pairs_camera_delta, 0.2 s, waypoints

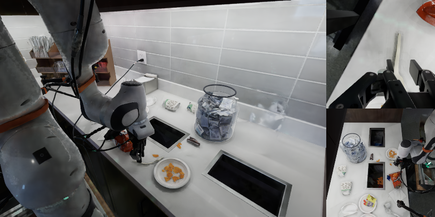R -99 215 702, 1 87 49, 22 -48 85, 32. Camera 574, -1 -87 -50

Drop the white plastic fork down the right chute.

position x=+0 y=+18 z=+9 rotation rx=+0.3 ry=-0.4 rz=-0.2 grip=+1
